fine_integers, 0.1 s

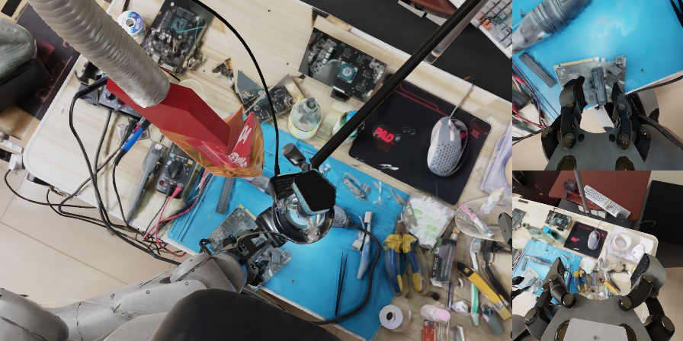R 457 -332 328, 78 25 -58, 30 -95 -1, 121. L 229 37 49, 37 -17 -92, -45 -89 -1, 45. Camera 217 29 1153, 14 7 -99, 43 -90 0
45725,-33231,32836,-26353,-3965,-13572,12060,22872,3743,4947,29124,-7024,6180,4511

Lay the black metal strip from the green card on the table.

45725,-33231,32837,-26353,-3965,-13572,12060,23106,3586,2885,29686,-5991,5807,3944
